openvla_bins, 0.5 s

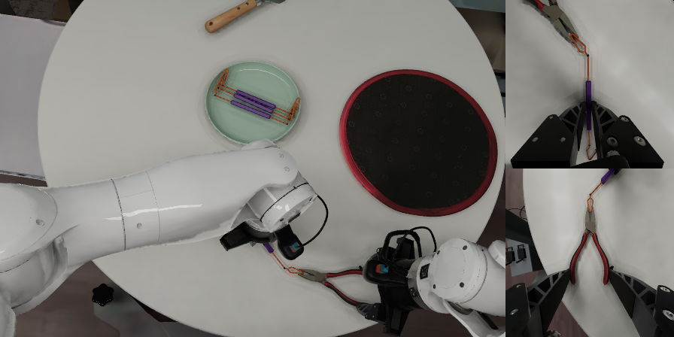R 186 201 846, -37 26 89, 25 -90 36, 62. L 9 110 872, -5 37 93, -80 54 -25, 7. Camera 865, 5 -36 -93

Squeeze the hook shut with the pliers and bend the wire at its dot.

128 128 128 128 128 128 48 147 120 132 125 154 194 0
